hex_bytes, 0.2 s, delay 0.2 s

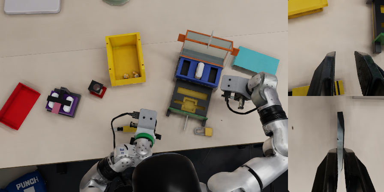R 310 885 237, -16 99 2, 26 3 96, 8. L 16 872 171, 14 63 77, 98 0 -18, 24. Camera 930, 0 96 26, 100 0 0

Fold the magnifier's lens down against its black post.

90078F81E7F17F380BFFF8516D481A8E4815751B49
